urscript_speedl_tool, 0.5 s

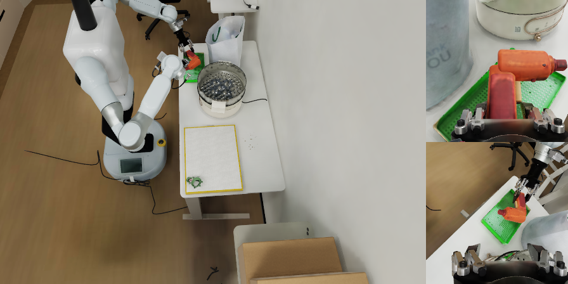R -169 1073 986, 1 76 65, 65 -50 57, 76. L -152 1326 1342, 42 77 -48, -75 0 -66, 51. Camera 1415, 0 89 45, 100 0 0

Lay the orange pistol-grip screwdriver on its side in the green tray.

speedl(in_tool([0.000, 0.000, 0.000, 0.00, 0.00, 0.00]), a=5) # right
rq_move(41) # right
speedl(in_tool([-0.051, -0.008, 0.055, 0.05, 0.02, -0.05]), a=5) # left
rq_move(228) # left
